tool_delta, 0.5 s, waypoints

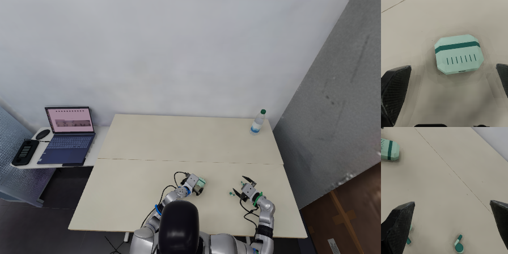R 271 899 373, -52 39 76, 64 -41 65, 74. L 50 975 402, 53 60 59, 74 1 -67, 82. Camera 1008, 1 76 65, 100 -2 0

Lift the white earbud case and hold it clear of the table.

R500504496500500499499 L503506505496500501500
